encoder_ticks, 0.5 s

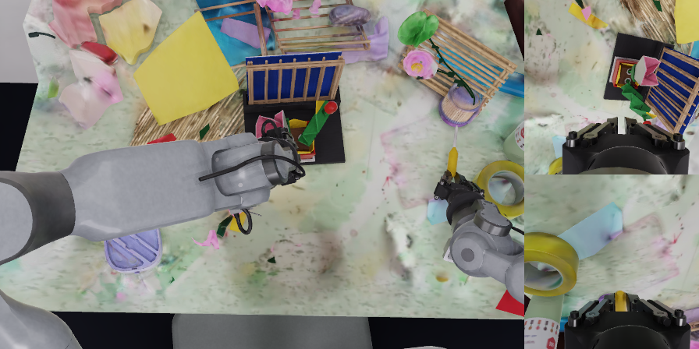R joints -31 7 -42 118 -74 -5 -51, 442 -394 108, 62 -20 -76, 36 93 4, 18. L joints -65 -73 102 -112 80 -31 4, 459 -60 304, 34 -32 -89, 94 18 29, 11. Camera 124 37 1326, 28 -3 -96, -11 -99 0
1692,2133,1576,3395,1208,1986,1470,18,1309,1220,3209,778,2962,1694,2098,11

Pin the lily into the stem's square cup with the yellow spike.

1775,2127,1652,3461,1360,2059,1357,5,1298,1210,3227,778,2957,1709,2094,12
